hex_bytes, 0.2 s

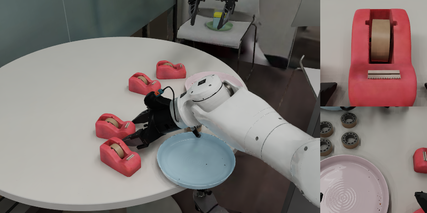R 139 361 969, -26 75 -61, -92 0 40, 72. L -90 547 676, -81 54 23, 27 0 96, 72. Camera 562, 0 57 82, 100 0 0

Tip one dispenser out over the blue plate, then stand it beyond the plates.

8008008008008008000007FE7FC8007FF7E68008D2
